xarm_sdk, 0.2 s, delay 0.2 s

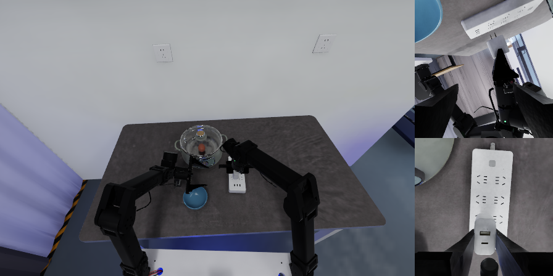R 390 -102 108, 24 -1 -97, -4 -100 0, 28. L 345 47 151, 0 -96 -27, 92 -11 37, 76. Camera -71 24 869, 67 1 -74, -2 -100 -3
right.set_servo_cartesian([390.4, -102.5, 107.7, 179.8, -13.6, -2.4])
right.set_gripper_position(260)
left.set_servo_cartesian([345.3, 46.7, 150.8, 126.2, 62.7, 32.8])
left.set_gripper_position(715)

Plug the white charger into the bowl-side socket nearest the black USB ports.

right.set_servo_cartesian([394.2, -101.4, 96.4, 180.4, -14.2, -3.1])
right.set_gripper_position(0)
left.set_servo_cartesian([345.4, 46.7, 150.9, 126.2, 62.7, 32.9])
left.set_gripper_position(724)
